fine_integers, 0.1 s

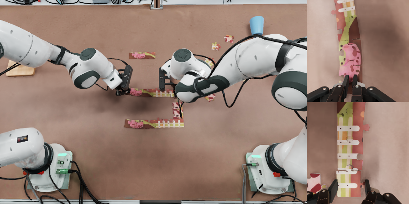R 362 -97 11, -1 0 -100, 100 2 -1, 54. L 368 166 16, -5 -36 -93, -98 18 -1, 12. Camera -87 6 1038, 35 2 -94, 1 -100 -2
36212,-9716,1124,-22011,-22383,88,5416,36846,16631,1591,18180,-21854,3564,1192

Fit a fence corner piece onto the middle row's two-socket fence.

36236,-9688,1121,-21986,-22419,72,4268,36548,16844,1292,18204,-21807,3442,1206
